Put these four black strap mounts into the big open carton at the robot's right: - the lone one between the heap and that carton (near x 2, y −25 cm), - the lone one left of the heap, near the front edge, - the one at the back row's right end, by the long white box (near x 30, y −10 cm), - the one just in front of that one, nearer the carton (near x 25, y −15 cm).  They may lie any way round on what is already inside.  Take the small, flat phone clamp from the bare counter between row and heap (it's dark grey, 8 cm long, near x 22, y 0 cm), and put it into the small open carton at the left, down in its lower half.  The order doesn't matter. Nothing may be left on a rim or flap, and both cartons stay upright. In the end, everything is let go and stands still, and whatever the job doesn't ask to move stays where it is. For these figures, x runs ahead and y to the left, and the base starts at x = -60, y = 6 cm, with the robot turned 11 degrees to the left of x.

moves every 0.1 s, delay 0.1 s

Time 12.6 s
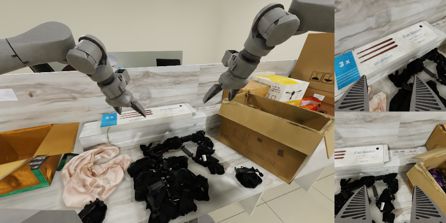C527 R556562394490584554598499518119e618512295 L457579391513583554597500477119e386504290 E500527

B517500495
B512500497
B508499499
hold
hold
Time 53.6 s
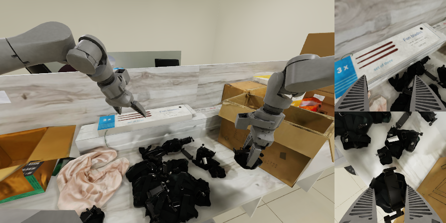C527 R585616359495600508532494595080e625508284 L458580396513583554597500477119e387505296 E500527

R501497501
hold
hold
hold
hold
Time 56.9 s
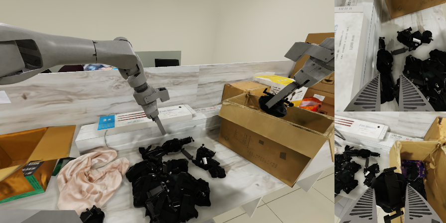C527 R604557374477590538585498553079e628496267 L493602394530594516529507405048e419495320 E500527

R522497517501505501490 L516505501500513504500
R523500516500505501490 L515505502500513504500
R527502519499506500490 L516506502500514505500
R524503516499505500490 L515505501500512505500
R523510514498505499490 L515505501501512505500
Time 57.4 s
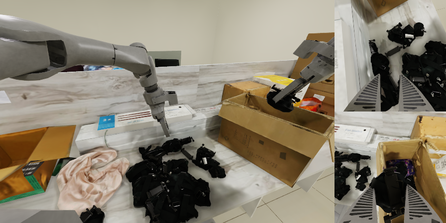C527 R617556382480589541590500544079e626494272 L500606394525596509506507400048e431494324 E500527

R527514516498506499490 L515507501501514506500
R522513513498505499490 L513506500500512505500
R518519509496505499490 L514506500501512505500
R517525509494505499490 L514508500501513507500
R514524507494504499490 L512507499500511506500
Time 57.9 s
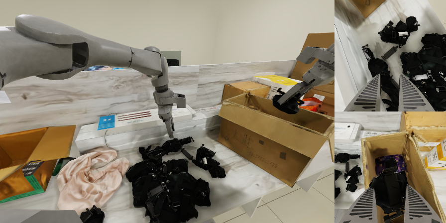C527 R630563387486591538594499535079e624494280 L506608395518598506484508402048e444494326 E500527

R510527504494503499490 L513507499501512506500
R509532502493504499490 L513509500502514506500
R507529501494503499490 L513508499501512505500
R506530499493502499490 L512508499501512506500e527503498
R507534499492503499490 L513508500502514507500e530503496
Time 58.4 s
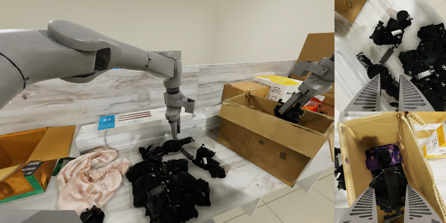C527 R637576388491595529596501528079e620497289 L512612394509599505464508407048e456497326 E500527

R505530499493502499490 L514504500503512505500
R504531496493502498490 L513504500503512505500
R506534494493502498490 L513506501504513506500
R504530494494502499490 L512507500503511505500
R502529490494502498490 L512508499503512505500
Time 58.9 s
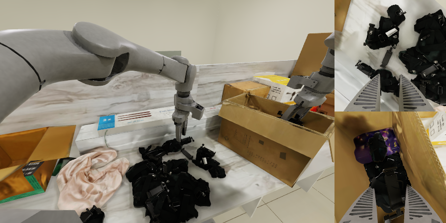C527 R641590385495598517597501523079e616503298 L518614395501600509445508417048e467499324 E500527

R502532487493502497490 L513509500504514506500e524503493
R501526488494501498490 L512507498503512505500e521502493
R500525492496501499490 L516506499504513504500
R501527493 L517511501505516505500
R500526495498501500490 L514521500504514505500
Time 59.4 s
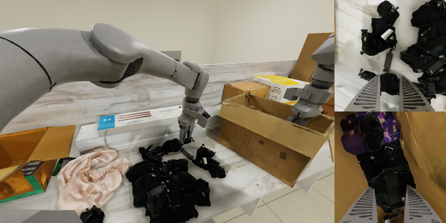C527 R643601380499600509598499521079e615507301 L523618394495599515430508429048e475500322 E500527

R498521497 L510526498503509503500
R497516500 L506525498502506502500
R497512501 L504521498501505502500
R497510501 L503516499501503501500
R497509502 L502513499
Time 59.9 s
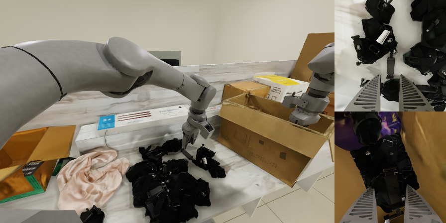C527 R644610378500600507598499520079e615511302 L528628394493597522419507442048e480506321 E500527

R497509502 L500511500
R498508502 L499510500
R498507502 L499509501
R498506502 L499508501
R498506502 L499508501
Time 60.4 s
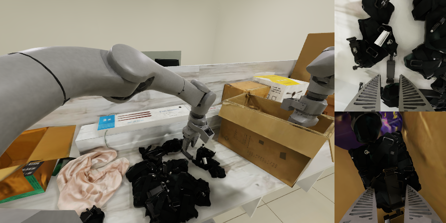C527 R643613378499600507598499520079e615513302 L528633394493597522418507443048e481509321 E500527

R497506502 L499508501
R497505502 L499505501e497507503
R497503502500500500531 L499503501e496505503
R497502502500500500531 L498503499
R497502503500500500528 L498502499
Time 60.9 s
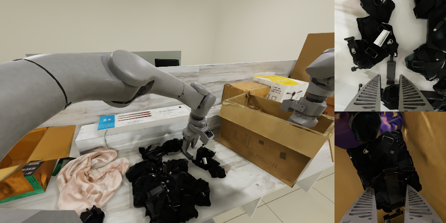C527 R644614378500600507598499520091e615514302 L529635394493597522418508443048e481511322 E500527

R498502502500500500506
R497502501
R498501501
hold
hold
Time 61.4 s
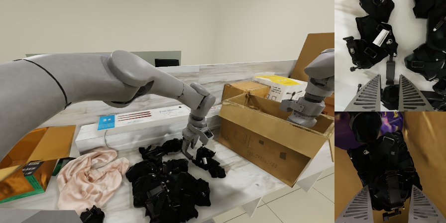C527 R643615379500600507598499520107e615514302 L528635394493597522418507443048e481511322 E500527

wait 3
L500503500500501501500
L500505500
L501507500500502500500
L500507500
L500507500500502500500
L500507500
